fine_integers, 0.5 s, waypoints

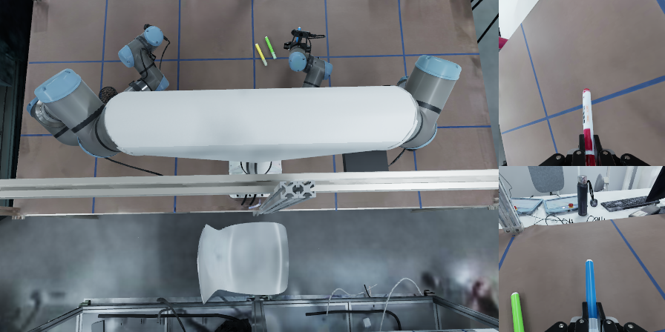R 629 -229 90, 69 -13 -71, -19 -98 -1, 14. L 561 554 135, 18 50 -85, -33 -78 -53, 14. Camera -269 26 1637, 18 0 -98, -3 -100 -1
62878,-22934,9025,28303,-2748,11686,1416,56110,55361,13474,-25367,5097,-1154,1379

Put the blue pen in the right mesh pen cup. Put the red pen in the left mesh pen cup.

62867,-22934,9039,28295,-2735,11660,10,39170,71555,23240,-27322,7414,6110,23
